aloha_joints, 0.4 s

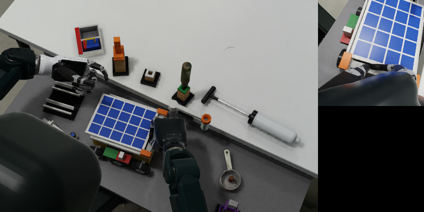R joints -32 -12 33 -3 -51 7 40, 417 28 40, -13 57 -81, 89 42 15, 0, tips -24 106 163, -33 132 192, -35 84 132, -58 91 125, -76 101 110. L joints -33 42 -17 24 -44 26 -48, 450 195 166, 0 -92 40, 80 -24 -55, 44, tips 34 76 176, 41 157 192, 45 88 133, 67 94 123, 84 103 107. Camera 14 -225 1214, 38 21 -90, 49 -87 0
[-0.576, 0.735, -0.290, 0.428, -0.775, 0.446, -0.833, 0.45, 0.034, 0.076, 0.176, 0.041, 0.157, 0.192, 0.045, 0.088, 0.133, 0.067, 0.094, 0.123, 0.084, 0.103, 0.107, -0.556, -0.212, 0.571, -0.044, -0.894, 0.119, 0.699, 0.00, -0.024, 0.106, 0.163, -0.033, 0.132, 0.192, -0.035, 0.084, 0.132, -0.058, 0.091, 0.125, -0.076, 0.101, 0.110]

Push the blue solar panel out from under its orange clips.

[-0.458, 1.058, -0.800, 0.213, -1.563, 0.452, -0.253, 0.51, 0.034, 0.076, 0.176, 0.041, 0.156, 0.192, 0.045, 0.088, 0.133, 0.067, 0.094, 0.123, 0.084, 0.103, 0.107, -0.551, -0.142, 0.554, -0.029, -0.954, 0.108, 0.722, 0.00, -0.024, 0.106, 0.163, -0.033, 0.132, 0.192, -0.035, 0.084, 0.132, -0.058, 0.091, 0.125, -0.076, 0.101, 0.110]
